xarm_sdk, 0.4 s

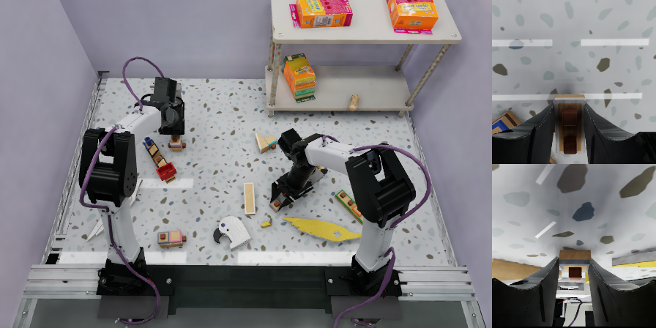R 228 -88 14, -17 21 -96, -77 -64 0, 31. L 470 241 49, 54 -1 -84, 0 -100 2, 31. Camera -170 15 961, 49 0 -87, 0 -100 1
right.set_servo_cartesian([228.1, -87.7, 14.3, -179.7, 15.3, -50.0])
right.set_gripper_position(300)
left.set_servo_cartesian([469.5, 241.2, 49.1, 178.9, -32.5, 0.6])
left.set_gripper_position(305)

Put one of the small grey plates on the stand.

right.set_servo_cartesian([228.1, -87.7, 14.3, -179.5, 15.3, -50.0])
right.set_gripper_position(0)
left.set_servo_cartesian([465.4, 241.8, 44.5, 179.1, -31.2, 0.5])
left.set_gripper_position(694)
